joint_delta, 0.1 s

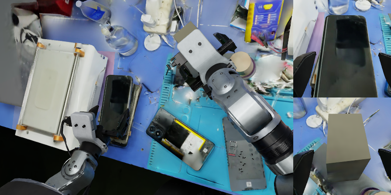R joints -49 -29 26 -9 46 56 -2, 353 -15 105, 62 53 -58, 64 -77 -2, 82. L joints 27 56 -3 -43 -53 15 27, 216 203 72, 84 -4 -55, -5 -100 0, 82. Camera 170 -197 718, 12 43 -90, 10 -90 -42

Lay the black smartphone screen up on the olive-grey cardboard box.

R480524527562468462517500 L446489472546497514496500
